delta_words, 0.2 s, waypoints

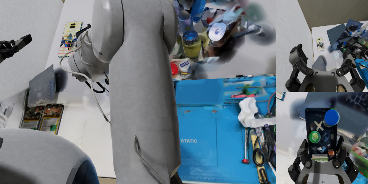R -306 764 517, -11 84 53, 94 -9 34, 98. L -533 547 517, 29 34 90, 96 -3 -29, 121. Camera 820, -25 86 44, 96 27 0

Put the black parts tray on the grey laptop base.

R right 11 up 2 away 32 tipleft 1 close 28 L right 0
